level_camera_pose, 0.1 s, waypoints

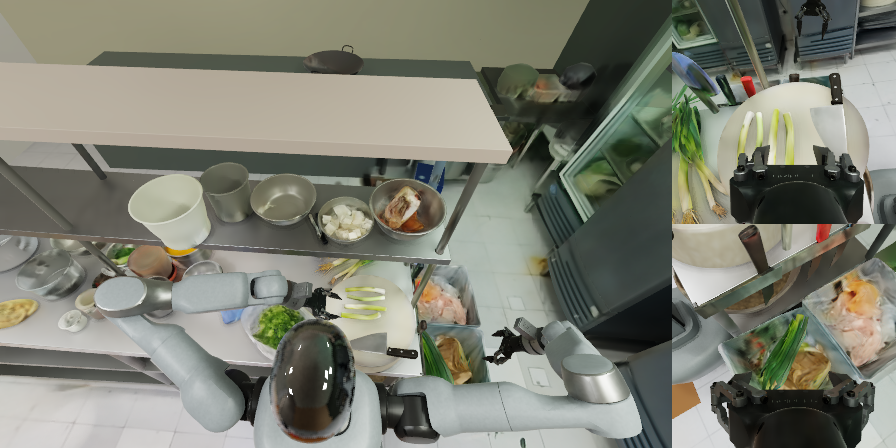R 564 1152 354, -31 93 22, 59 1 81, 100. L 17 993 436, 69 71 12, -4 20 -98, 60. Camera 1249, 0 77 63, 100 0 0
R641788339469593522559501581100 L504748359569571512496520402060

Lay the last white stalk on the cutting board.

R641788339469593522559501581101 L504750359569572511496518402060
